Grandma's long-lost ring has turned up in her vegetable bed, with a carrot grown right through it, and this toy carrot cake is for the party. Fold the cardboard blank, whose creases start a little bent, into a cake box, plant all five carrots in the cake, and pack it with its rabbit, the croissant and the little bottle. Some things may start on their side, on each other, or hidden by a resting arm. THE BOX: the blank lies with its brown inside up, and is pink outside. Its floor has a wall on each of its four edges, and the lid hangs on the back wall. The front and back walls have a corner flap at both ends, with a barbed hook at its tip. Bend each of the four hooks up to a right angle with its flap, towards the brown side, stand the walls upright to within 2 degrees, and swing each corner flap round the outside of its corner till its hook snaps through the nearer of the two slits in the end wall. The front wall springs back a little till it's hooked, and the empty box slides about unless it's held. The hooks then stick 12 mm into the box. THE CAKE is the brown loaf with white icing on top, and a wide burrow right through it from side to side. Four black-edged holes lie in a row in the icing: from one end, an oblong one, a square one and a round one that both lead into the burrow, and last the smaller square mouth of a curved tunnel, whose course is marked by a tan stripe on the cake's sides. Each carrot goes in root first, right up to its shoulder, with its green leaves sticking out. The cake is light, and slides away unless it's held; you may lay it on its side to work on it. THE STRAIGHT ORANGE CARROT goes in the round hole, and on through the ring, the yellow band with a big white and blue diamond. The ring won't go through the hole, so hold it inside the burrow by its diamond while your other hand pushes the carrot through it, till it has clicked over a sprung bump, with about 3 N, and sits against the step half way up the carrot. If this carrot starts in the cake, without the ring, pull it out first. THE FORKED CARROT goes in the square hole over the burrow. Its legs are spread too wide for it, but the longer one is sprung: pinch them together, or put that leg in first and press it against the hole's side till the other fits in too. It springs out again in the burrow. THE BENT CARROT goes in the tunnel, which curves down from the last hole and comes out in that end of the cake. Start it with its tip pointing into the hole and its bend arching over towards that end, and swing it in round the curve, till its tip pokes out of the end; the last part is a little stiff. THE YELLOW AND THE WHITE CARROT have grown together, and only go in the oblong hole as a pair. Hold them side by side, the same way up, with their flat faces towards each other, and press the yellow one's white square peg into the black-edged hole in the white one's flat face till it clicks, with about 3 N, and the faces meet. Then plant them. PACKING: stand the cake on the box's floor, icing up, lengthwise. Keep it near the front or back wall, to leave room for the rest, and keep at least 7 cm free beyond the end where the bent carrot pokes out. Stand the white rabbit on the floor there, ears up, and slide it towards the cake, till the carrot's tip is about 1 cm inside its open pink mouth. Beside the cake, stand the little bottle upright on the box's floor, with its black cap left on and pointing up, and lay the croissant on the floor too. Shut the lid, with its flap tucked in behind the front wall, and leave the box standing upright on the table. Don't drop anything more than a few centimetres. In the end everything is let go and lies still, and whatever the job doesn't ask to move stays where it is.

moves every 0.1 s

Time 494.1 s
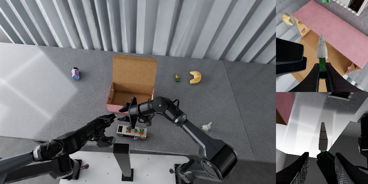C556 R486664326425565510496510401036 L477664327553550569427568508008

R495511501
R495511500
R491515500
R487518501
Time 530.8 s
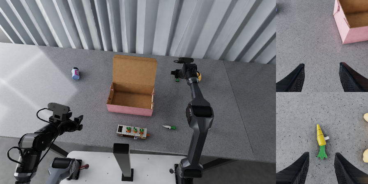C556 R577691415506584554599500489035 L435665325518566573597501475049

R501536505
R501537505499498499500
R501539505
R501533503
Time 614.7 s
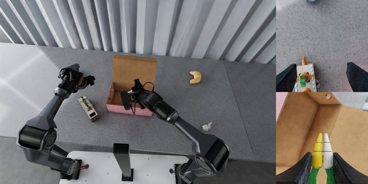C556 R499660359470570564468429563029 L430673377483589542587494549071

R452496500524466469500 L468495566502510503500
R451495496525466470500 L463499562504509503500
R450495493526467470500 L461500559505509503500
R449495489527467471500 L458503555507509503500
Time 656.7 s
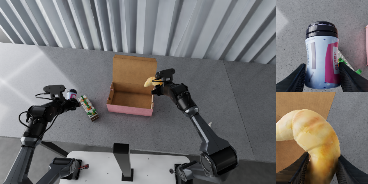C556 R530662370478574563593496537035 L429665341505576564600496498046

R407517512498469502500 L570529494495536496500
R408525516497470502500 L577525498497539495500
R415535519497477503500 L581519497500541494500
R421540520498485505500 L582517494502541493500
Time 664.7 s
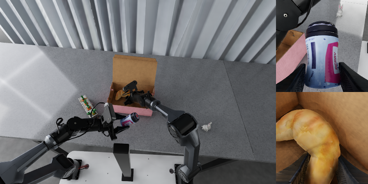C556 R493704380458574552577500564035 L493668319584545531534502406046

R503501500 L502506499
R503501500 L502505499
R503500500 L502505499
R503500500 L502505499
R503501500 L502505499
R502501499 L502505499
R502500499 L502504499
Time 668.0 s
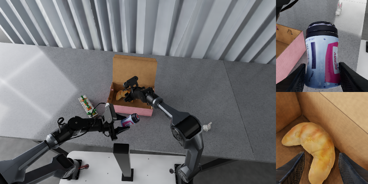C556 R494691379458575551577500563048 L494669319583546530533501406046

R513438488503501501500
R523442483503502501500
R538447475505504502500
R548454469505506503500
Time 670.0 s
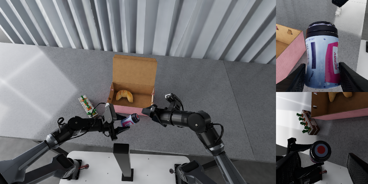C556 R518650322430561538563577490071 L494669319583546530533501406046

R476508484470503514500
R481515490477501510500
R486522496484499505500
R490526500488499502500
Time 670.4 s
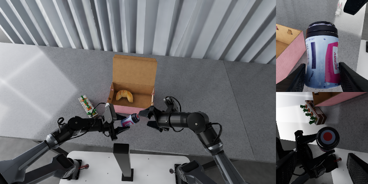C556 R514652318425559529553581475071 L494669319583546530533501406046

R492521502491499501500
R492516503492499501500
R492513503493499501500
R492512503493499500500
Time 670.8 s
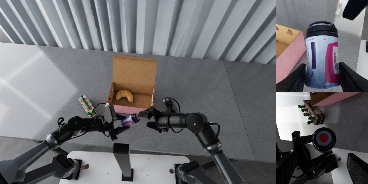C556 R514653319425559529553581474071 L494669319583546530533501406046

R493512502493498500500
R492512501492498500500
R492512501492498500500
R493512501492498500500
R493512501492498500500
R492512501492498500500
R492512501492498500500
R492512501492498500500
R492512501492498500500
R492512501492498500500
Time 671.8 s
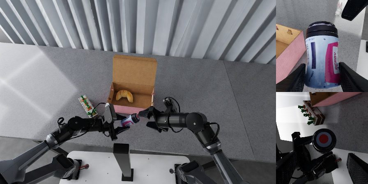C556 R513654319425559529553580473071 L494669319583546530533501406046

R494510500494498500500
R496507498496498500500
R498504497
R498503497
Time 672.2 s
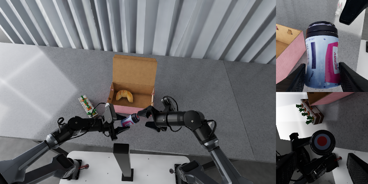C556 R512655320424560526553580470071 L494669319583546530533501406046

R498504497
R499503497
R499503497
R499503497
R499503498
R499503498
R499503498
R499502498
R499502498
R496505499
R493508500
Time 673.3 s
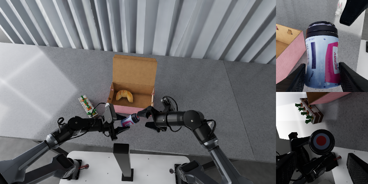C556 R512656319424560525553579470071 L494669319583546530533501406046

R487513503
R481517505498500500500
R478519507
R478519508
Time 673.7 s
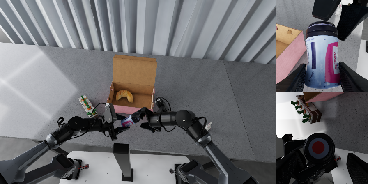C556 R506662321424561523554579470071 L494669319583546530533501406047

R480515507
R483512506
R489507504
R493504502
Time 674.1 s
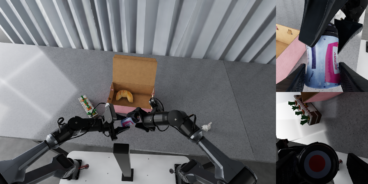C556 R501666323424561523554578469071 L494669319583546530533501406047

R497501501
hold
R500500499501500500494
R500500499501500500494
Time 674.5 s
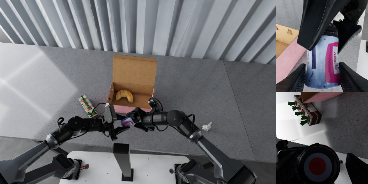C556 R500666323424561523554578469067 L494669319583546530533501406047

R500500499501500500489
R500499499501500500489
R500499500501500500489
R500499500501500500489
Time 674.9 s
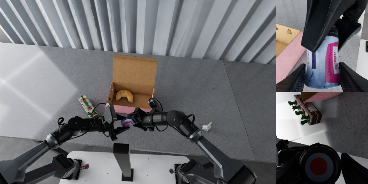C556 R500666323424561523553579469051 L494669319583547529533500406047

R501499500501500500489
R502500500501500500489 L499499502
R502500501501500500489 L499499502
R502500501501500499494 L500499502
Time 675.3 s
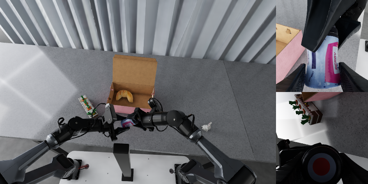C556 R500666323424560523553579468047 L494670319583547529533500405047

R502500501501500499494
R502500501501500500494
R502500500501500499505
R502500500
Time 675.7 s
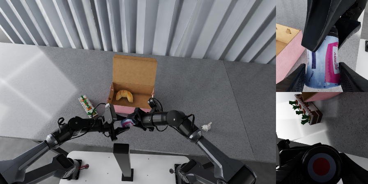C556 R500666323424560523553579468047 L494670319583547529533500405047

R502500500
R502500501
R502500500
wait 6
L500499500500500500526
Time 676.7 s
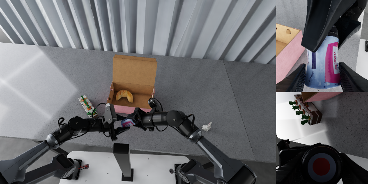C556 R500666323424561523553579469047 L494670319584547529533500405052

L500499500500500500526
L499499500500500500514
R500498499
R499498499
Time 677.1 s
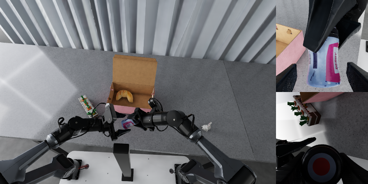C556 R500667323425562523554578469047 L494669319583547529533500406071

R499498499
R499498499
R499498500
R499498500 L493496496
R500498499 L485492493
R500498500 L477487489
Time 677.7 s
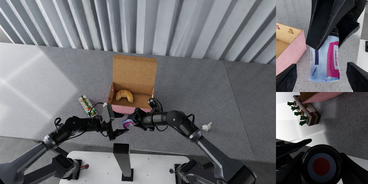C556 R500667323425562523554578469047 L491668319584546530533500406071

R499498500 L472485487
R499498500 L478489489
R499498500 L486493492
R499498500 L494498497
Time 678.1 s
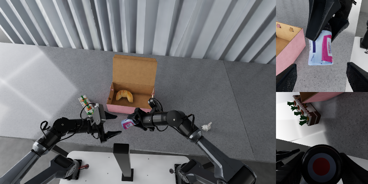C556 R500667323425562523554578469047 L484664315584547528531501405071

R499498500 L498499500
hold
L500500502
L500501502
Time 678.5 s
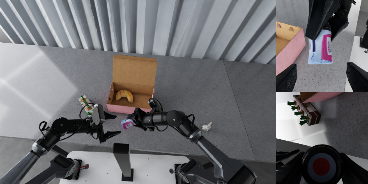C556 R500667323424561523554578469047 L483664315584547528531501405071

L500501502
L501501502
L501501502
hold
L500501502
L501500502
L501501502
hold
L500500502
L500501502
L501501502
L501501502
L501501502
L501501502
L501501502
L500500502
L500500502
L500501502
L501501502
L501501502
R500497507504498497500 L497503508496496503500
R500495514507497493500 L493505515493493505500
R502492534514493482500 L482510533485484511500
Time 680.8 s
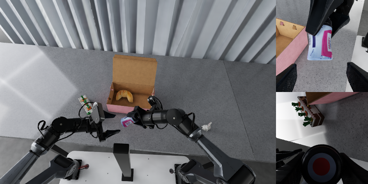C556 R499663326426562525557578475047 L482663317581551530535499407071

R504492551520490472500 L472516546479476516500
R510494566523490465500 L460518558476468518500
R515497574525491463500 L452516562478463518500
R519500577524493462500 L446510563483460516495
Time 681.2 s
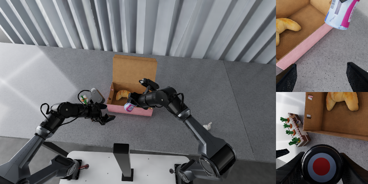C556 R501660347447578533583556500047 L470667334556574537566488425070

R522502578525495463500 L443504562487458515495
R525501577525497464500 L440497560492458513491
R527499575525498465500 L437492559497458512491
R524495560521500472500 L443489550501464511491
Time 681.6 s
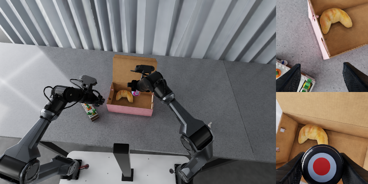C556 R507663371476584548597520513047 L454666352525585546593492464058

R522492546518501478500 L451487542503469509491
R516488527513501486500 L467489528505481507491
R512485514509501492500 L479492518505489506491
R510484506507501495500 L487494511505496505491
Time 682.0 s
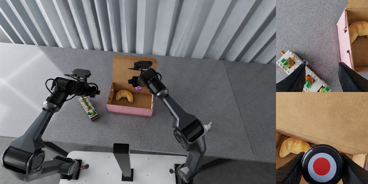C556 R509664379486583554599507515047 L446665360511587548599496485045

R509484504507501496500 L490494509506498504491
R509485504507500496500 L491494508506499504493
R509485504507501496500 L492494508506499504500
R509485504507501497500 L492493508506500504500
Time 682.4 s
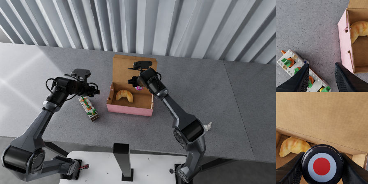C556 R509664379486583554599507515047 L446665360510587548599496486037

R509485504507501497500 L492493508506500504500
R509485504507501497500 L492494508506500505500
R509485504507501497500 L492494508506500505500
R509485504507501497500 L492493508506500504500
R509485504507501497500 L492493508506500504500
R508486503506501497500 L492494508506500504500
R506488502505501499500 L492493508506500504500
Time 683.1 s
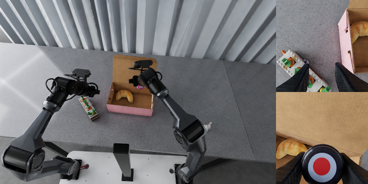C556 R511662380489582557599503515047 L445665360510587548599496486037

R504492501503501500500 L492493508506500505500
R502494500 L492494508506500505500
R502496500 L492494508506500504500
R502496500 L492494508506500504500
R502496500 L492494508506500505500
R502496501 L493494508506500504500
R502496501 L492494508506500504500
R503495501 L492494508506500504500
R502495501 L493494508506500505500
R502496501 L493494508506500505500
R502496500 L492494508506500504500
R503495501 L492494508506500504500
R503496501 L492494508506500504500
R502496501 L493494508506500505500
R502496501 L493494508506500505500
R503496501 L492494508506500504500
R503495501 L492494508506500504500
R502496501 L492494508506500504500
R502496501 L492494508506500505500
R503496501 L493494508506500505500
R503495501 L492494508506500504500
R502496501 L492494508506500504500
R502496501 L492494508506500504500
R503499500 L493494508506500505500
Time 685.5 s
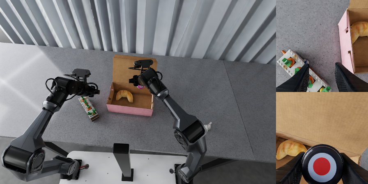C556 R511662380488581557599503515047 L445665360510587548599496486037

R504503499 L493494508506500505500
R504513499502501498500 L492494508506500504500
R503521500501501498500 L492494508506500504500
R502530502499502497500 L492494508506500504500
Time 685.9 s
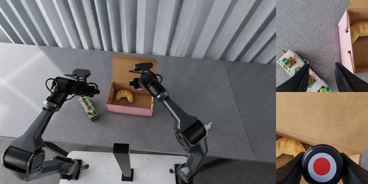C556 R512668379490582557599502514047 L445665360510587548599496486037

R500536504497502496500 L493494508506500505500
R500540504498502497500 L493494508506500505500
R500546504 L492494508506500505500
R500546504 L492494508506500504500
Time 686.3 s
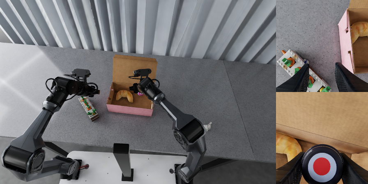C556 R512681380493583555599500513047 L445665360510587548599496486037

R500543505 L492494508506500504500
R500533505 L492494508506500504500
R501524504 L492494508506500505500
R502516503 L493494508506501505500
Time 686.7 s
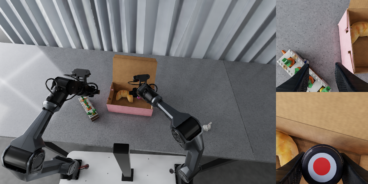C556 R511691380492583555599500513047 L445665360510587548599496486037

R502511502 L493494508506500505500
R503508501 L492494508506500505500
R503506500 L492494508506500505500
R503504500 L492494508506500504500
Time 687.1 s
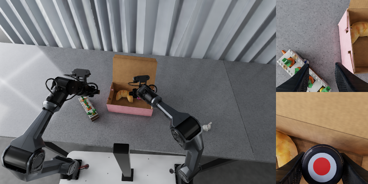C556 R511692381492583555599501513047 L445665360510587548599496486037

R503503500 L492494508506500504500
R503503500 L492494508506500504500
R503503500 L493494508506500505500
R503503500 L493494508506501505500
R503503500 L492494508506500505500
R502503500 L492494508506500504500
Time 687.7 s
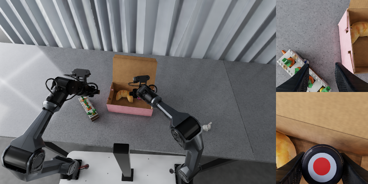C556 R511693381493583556599500513047 L445665360510587548599496486037

R502502500 L492494508506500505500
L492494508506500505500
L492494508506500505500
L492494508506500504500
L492494508506500504500
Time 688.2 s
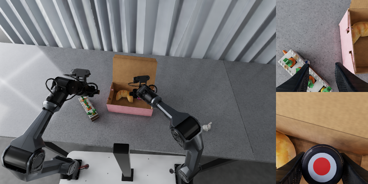C556 R511693381493583555599499513047 L445665360510587548599497486037

L494494508506500504500
L495494507506500503500
L495494507505500503500
L496494507505500503500
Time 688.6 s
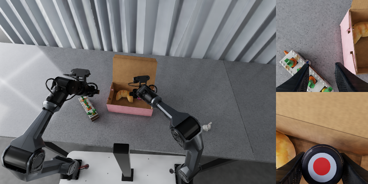C556 R512693381493583555599499513047 L445665360509587549599497486037

L496494507505500502500
L496494507505500502500
L496494507505500503500
L495494507505500503500
L495494507505500503500
L496494507505500502500
L496494507505501502500
L496494507505500503500
L496494507505501503500
L495494507505500503500
L496494506505500502500
R500502500 L494496504503496502533
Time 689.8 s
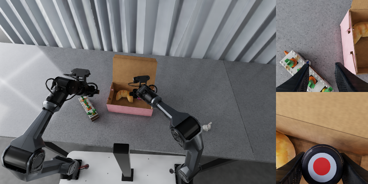C556 R512693381493583555599499513047 L445665360509587549599497487050

R500504500 L494497502501492501533
R500503500 L490502497498481501519
R499502500 L488507492495473501500
R499502500500500501514 L484517490496465501500
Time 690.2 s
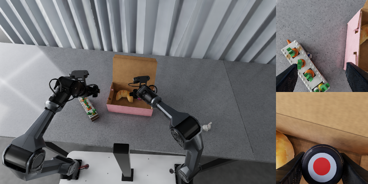C556 R512694381494583555599499513050 L443667358500590544600495509069

R499502500500500501514 L480524489498461502500
R498501500500499501508 L479534490500462504500
R498500501 L478541490501464506500
R497496501 L481533494503474507500
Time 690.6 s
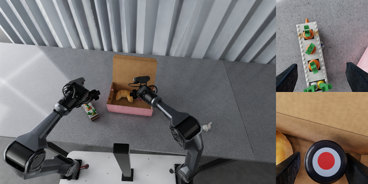C556 R512694381494583555599499512060 L440677353482591537587497550069

R497493500 L484521499504483507500
R497479500 L488509503504493507500
R498465500 L490502504503498506500
R503451496501502501500 L490501504503501507500
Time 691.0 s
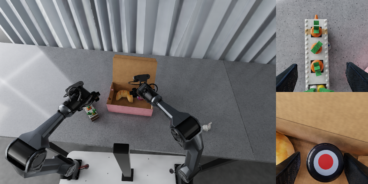C556 R512689381495584554599498513060 L439681353478591536580496560069

R508442493501504501500 L490500503502502507500
R524447482502510502500 L490500503502502507500
R537455472503514502500 L490500502502502507500
R542483469503516503500 L490500502502502507500
